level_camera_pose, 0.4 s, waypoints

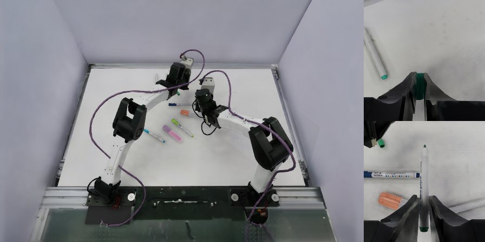R 100 845 595, -8 51 86, 100 6 5, 11. L 33 866 737, 40 52 76, 90 -8 -42, 11. Camera 954, 1 87 50, 100 -1 0
R525711399492551586600506505011 L508717434540552576590492458011

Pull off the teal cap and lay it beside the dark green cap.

R527716398499552585600499501000 L510723433542555573587499451000
